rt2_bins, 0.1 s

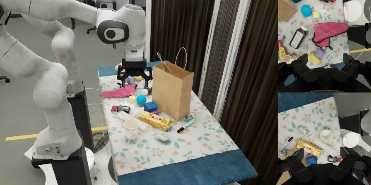R 333 -247 307, 1 1 -100, -98 18 -1, 85. L 337 223 297, 1 2 -100, -99 16 0, 85. Camera 200 -1069 818, 15 82 -55, 98 -18 0

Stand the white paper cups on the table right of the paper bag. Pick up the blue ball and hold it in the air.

0 128 129 121 128 128 114 0 131 122 121 127 129 116 0
